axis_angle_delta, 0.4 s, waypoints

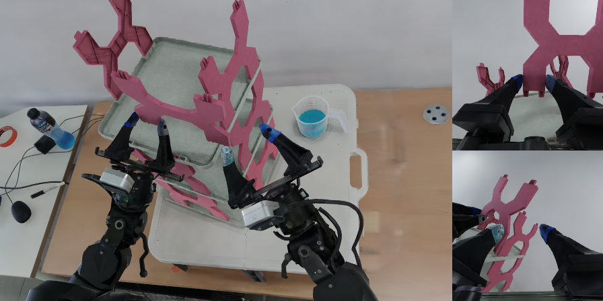R 280 -67 483, 61 52 60, 27 -85 46, 66. L 329 107 466, 76 -29 58, -19 -96 -21, 41. Camera -3 -203 993, 44 27 -86, 14 -96 -23

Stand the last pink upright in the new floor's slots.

right position: 1.2 3.3 0.7; rotation: -0.98 0.06 0.21 21.7; gripper: 6.6
left position: 0.5 4.8 -1.3; rotation: -0.65 0.69 -0.32 6.7; gripper: 0.0
